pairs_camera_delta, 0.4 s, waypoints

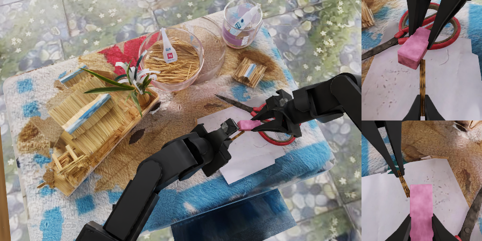R 177 10 804, -78 31 55, -13 -93 34, 19. L 108 51 796, 67 -16 73, 52 80 -30, 4. Camera 820, -1 -35 -94

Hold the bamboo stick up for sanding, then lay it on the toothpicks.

R: position x=+2 y=-2 z=+6 rotation rx=-0.2 ry=+2.0 rz=-0.4 grip=-19 | L: position x=-39 y=-18 z=-13 rotation rx=-0.7 ry=-0.1 rz=-0.9 grip=-4
